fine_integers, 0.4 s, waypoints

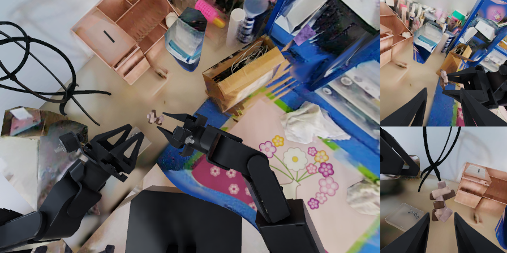R 465 18 151, 37 91 -18, 92 -34 18, 34. L 427 77 199, 81 -54 -23, -40 -79 46, 45. Camera 380 -85 630, 16 8 -98, 7 -100 -7
46530,1822,15091,-15843,-12805,-14832,3370,42663,7685,19915,20553,-1029,14000,4515

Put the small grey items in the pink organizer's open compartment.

47015,1958,15925,-15745,-12861,-15023,2728,42660,7678,19910,20564,-1020,13980,4594
